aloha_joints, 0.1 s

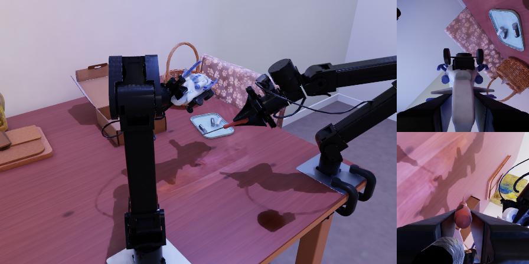R joints 50 44 32 -21 -3 73, 171 -82 164, 50 68 -54, 10 57 81, 17. L joints -27 91 49 29 47 -37, 329 5 221, 29 -95 -16, 64 31 -70, 24. Camera -486 516 633, 71 -50 -50, -57 -82 0
[-0.469, 1.595, 0.862, 0.512, 0.817, -0.649, 0.27, 0.868, 0.770, 0.563, -0.375, -0.053, 1.282, 0.20]

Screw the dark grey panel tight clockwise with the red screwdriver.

[-0.495, 1.466, 0.803, 0.408, 0.621, -0.160, 0.00, 0.703, 0.839, 0.408, -0.082, -0.371, 0.677, 0.00]
